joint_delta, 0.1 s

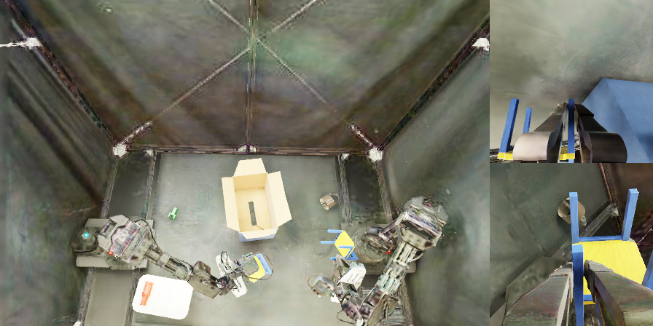R joints 58 -7 28 -34 114 73, -79 -290 232, 83 7 -55, 54 -30 78, 7. L joints -26 19 13 41 56 -77, -82 27 79, 44 -35 -83, 83 51 23, 7. Camera -234 23 1239, 44 -1 -90, 2 -100 1

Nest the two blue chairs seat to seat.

R536538484480497574493 L493556427534508432493
